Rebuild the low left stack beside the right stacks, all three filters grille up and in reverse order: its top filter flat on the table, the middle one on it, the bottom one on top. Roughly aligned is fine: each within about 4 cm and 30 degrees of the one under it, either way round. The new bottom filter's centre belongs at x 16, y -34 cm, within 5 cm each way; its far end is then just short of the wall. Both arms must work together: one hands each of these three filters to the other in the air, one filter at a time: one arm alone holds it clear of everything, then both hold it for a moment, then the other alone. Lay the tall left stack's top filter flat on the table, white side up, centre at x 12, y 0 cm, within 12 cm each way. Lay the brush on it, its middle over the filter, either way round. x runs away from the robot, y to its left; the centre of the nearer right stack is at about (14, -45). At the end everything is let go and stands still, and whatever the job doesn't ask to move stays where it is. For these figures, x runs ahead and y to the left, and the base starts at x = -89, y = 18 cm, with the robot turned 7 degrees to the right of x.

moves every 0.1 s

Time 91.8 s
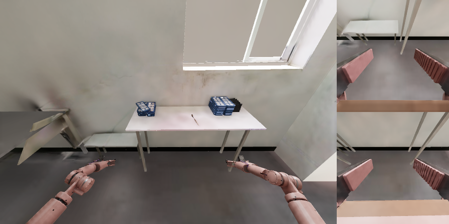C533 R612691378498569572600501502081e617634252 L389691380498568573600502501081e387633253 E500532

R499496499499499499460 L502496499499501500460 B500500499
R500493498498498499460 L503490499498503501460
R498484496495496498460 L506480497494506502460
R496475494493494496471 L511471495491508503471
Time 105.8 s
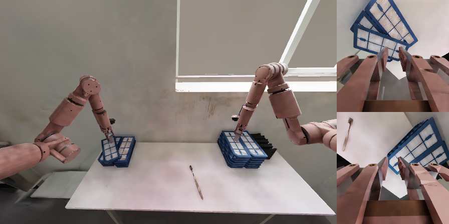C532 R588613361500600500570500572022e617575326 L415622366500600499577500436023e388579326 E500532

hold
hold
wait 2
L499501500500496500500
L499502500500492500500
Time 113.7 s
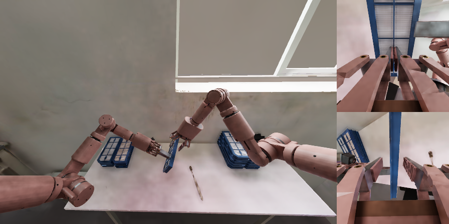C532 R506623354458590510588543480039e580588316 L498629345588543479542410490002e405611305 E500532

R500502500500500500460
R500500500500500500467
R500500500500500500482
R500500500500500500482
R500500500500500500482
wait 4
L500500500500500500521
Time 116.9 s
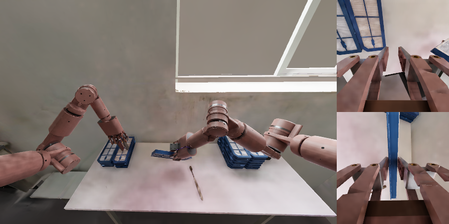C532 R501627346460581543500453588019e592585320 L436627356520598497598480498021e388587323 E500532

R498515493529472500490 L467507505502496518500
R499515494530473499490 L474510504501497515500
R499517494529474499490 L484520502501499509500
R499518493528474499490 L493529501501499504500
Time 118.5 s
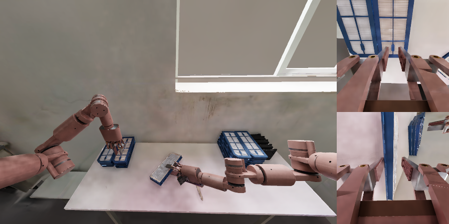C532 R497653343430551551459414529038e620601310 L426639358500600500600500502021e385589322 E500532

R494502505495501494523
R495501505495500492516
R499501500493499490515
R504501498491500488508
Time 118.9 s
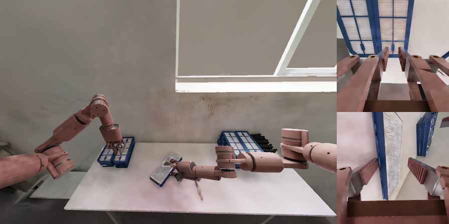C532 R497655344439567544446425539065e612593317 L426639358500600500600500502021e385589322 E500532

R501500498495500493500
R499498501
hold
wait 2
R502497499499500499500
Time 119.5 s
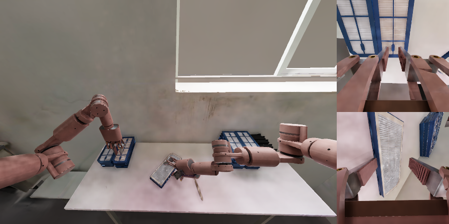C532 R496654344442569542444428541067e609590319 L426639358500600500600500502021e385589322 E500532

R504493497498500497500
R508485494496500494500
R511478492494500492500
R514477491491509493461
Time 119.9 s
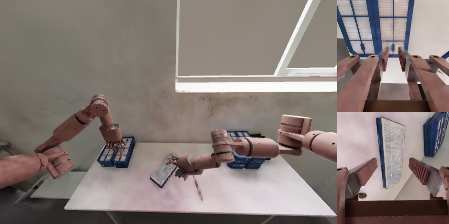C532 R502648340451579537438439549062e606582322 L426639358500600500600500502021e385589322 E500532

R518479490489517495461
R517488489488527500473
R518498491487538503492
R517500489486540503500
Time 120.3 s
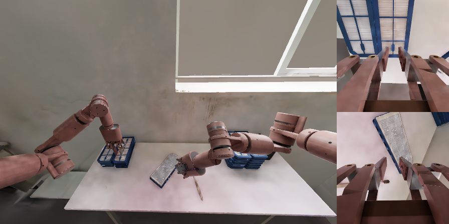C532 R511644336470587539472453583028e597581322 L426639358500600500600500502021e385589322 E500532

R518501488486540503500
R517501488487540504500e477518488
R517501489486540503500e479519487
R518502488485540503500
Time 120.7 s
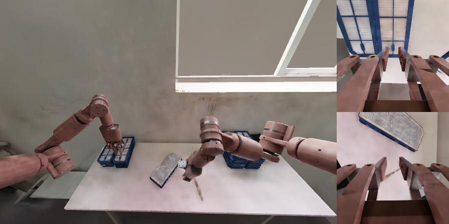C532 R518644332488593534524469592028e587587318 L426639358500600500600500502021e385589322 E500532

R518502488486541504500
R518501489486541504500
R518501489486541503500
R517502489487539503500
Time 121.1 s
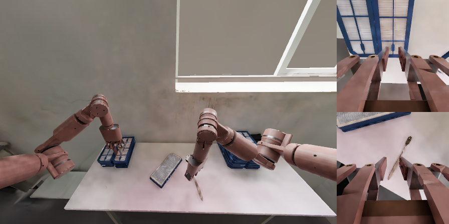C532 R527644327500599514583492556028e584592315 L426639358500600500600500502021e385589322 E500532

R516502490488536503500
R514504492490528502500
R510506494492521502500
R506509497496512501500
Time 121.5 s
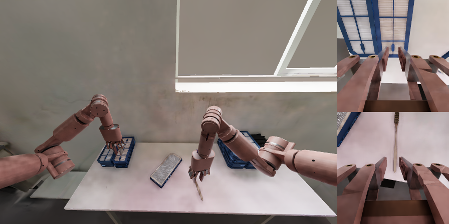C532 R533646324500600501598500520028e585597312 L426639358500600500600500502021e385589322 E500532

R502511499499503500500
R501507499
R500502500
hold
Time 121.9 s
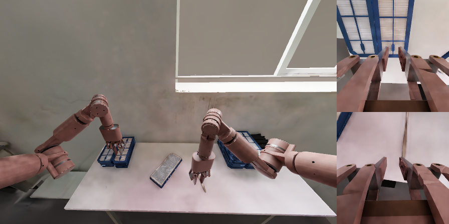C532 R533649323500600500598500518028e586598312 L426639358500600500600500502021e385589322 E500532

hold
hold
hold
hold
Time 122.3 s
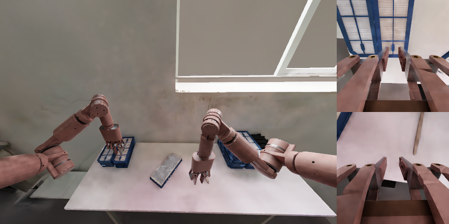C532 R533649323500600500598500518028e586598312 L426639358500600500600500502021e385589322 E500532

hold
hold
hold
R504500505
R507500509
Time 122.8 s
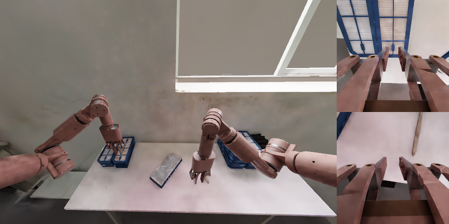C532 R534649325500600500598500519028e588598312 L426639358500600500600500502021e385589322 E500532

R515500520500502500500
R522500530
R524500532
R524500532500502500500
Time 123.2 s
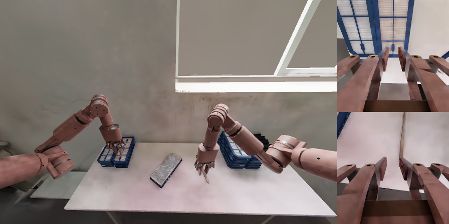C532 R543649337500600499599500517028e594596315 L426639358500600500600500502021e385589322 E500532

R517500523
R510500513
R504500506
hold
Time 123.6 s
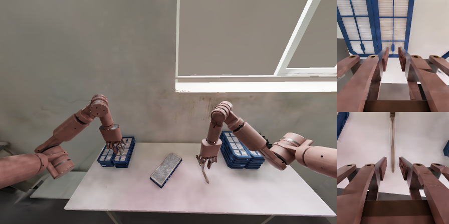C532 R547649342500600499599500515028e598595317 L426639358500600500600500502021e385589322 E500532

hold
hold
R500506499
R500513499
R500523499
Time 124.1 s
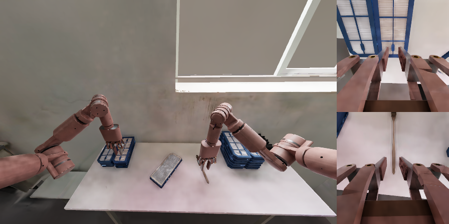C532 R547653342500600500599500516028e598596316 L426639358500600500600500502021e385589322 E500532

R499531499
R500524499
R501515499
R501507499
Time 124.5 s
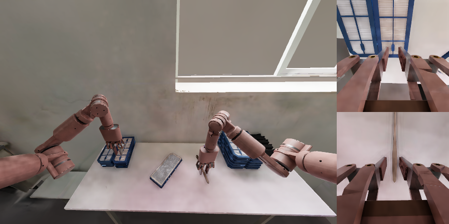C532 R546661342500600500599500515028e599600314 L426639358500600500600500502021e385589322 E500532

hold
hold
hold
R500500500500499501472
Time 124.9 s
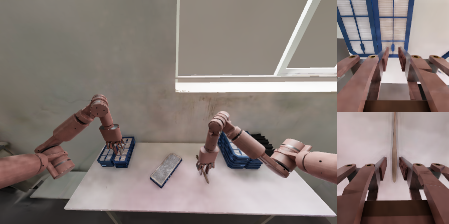C532 R546662342500600500599500515028e599600313 L426639358500600500600500502021e385589322 E500532

R500500500500499501472
R500501500500500500485
R500500500500500500493
R500500500500500500493
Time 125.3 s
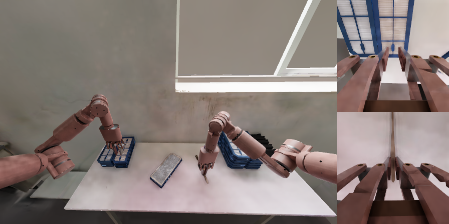C532 R547662342499600500599501516008e600600313 L426639358500600500600500502021e385589322 E500532

R500500500500500500493
R500495500
R500491500
R499480501500499500493
R498470501500498500493
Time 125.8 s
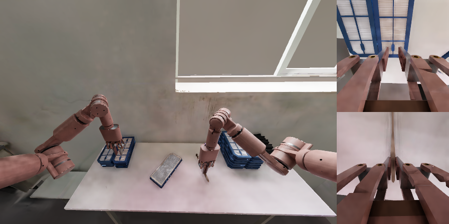C532 R547657342500600499599501517008e599598315 L426639358500600500600500502021e385589322 E500532

R492469503501490500493
R487471505502481499493
R480483506504472499493
R475494507504464499493
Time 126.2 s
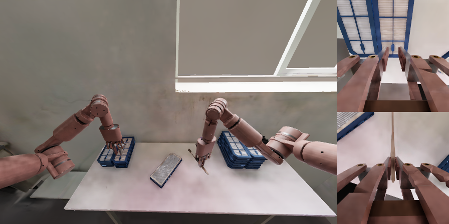C532 R541646344500600503590499544008e594590319 L426639358500600500600500502021e385589322 E500532

R473497508504461498493
R471498508505460498493
R472499507505459498493
R472499508504459498493
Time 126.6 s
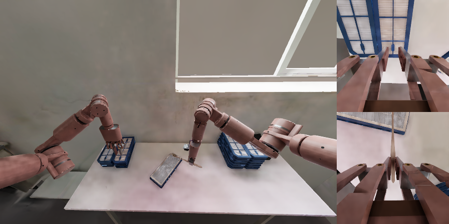C532 R529646347499600509545492589008e588583320 L426639358500600500600500502021e385589322 E500532

R472498508504460498493
R471499507504460499493e484492498
R471499507504459499493e484493497
R472499507504459498493
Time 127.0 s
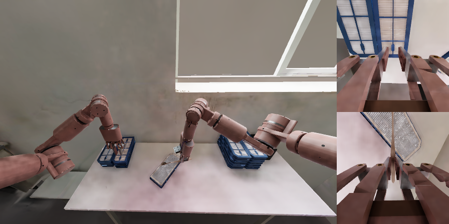C532 R515645351493599513473485595008e580578320 L426639358500600500600500502021e385589322 E500532

R473499508505461498493
R473499507504463499493
R478499505503469499493
R483499504503476499493
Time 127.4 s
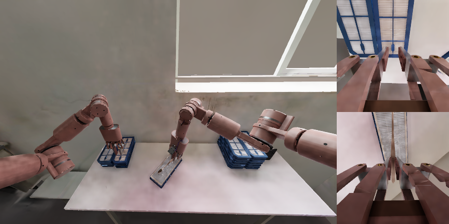C532 R505645353487598514431481570008e575574319 L426639358500600500600500502021e385589322 E500532

R489500503502484499493
R493500501501491499493
R497500501500496500493
hold
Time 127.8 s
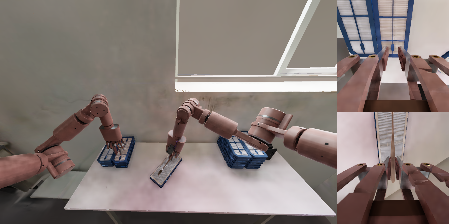C532 R501645354485598513420481556008e572572318 L426639358500600500600500502021e385589322 E500532

hold
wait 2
R499504500
R498507501502501501493
R497514502503501502493 L500505500
